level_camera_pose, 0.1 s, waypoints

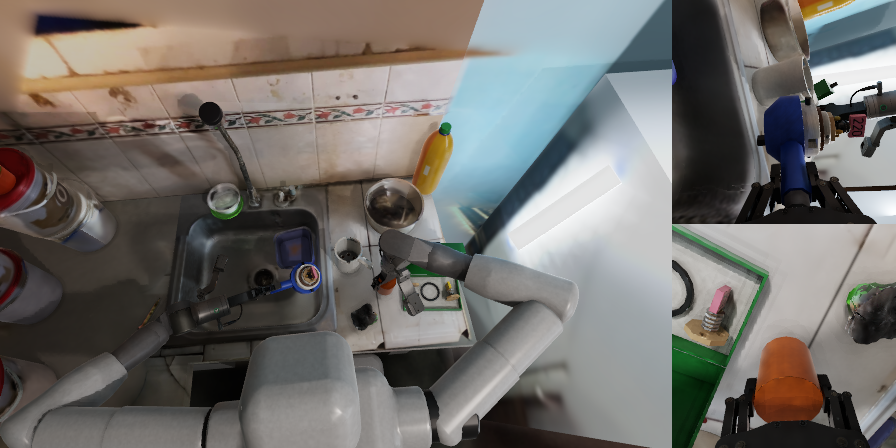R 133 1013 310, 0 100 0, -87 0 -49, 57. L -188 964 282, 88 26 40, 34 -93 -12, 24. Camera 1238, -2 89 45, 100 2 0
R533753327500600500413500451057 L453741320588526540534407488024

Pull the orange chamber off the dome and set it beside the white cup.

R533756327500600500413500451016 L453741320588526540534407488000
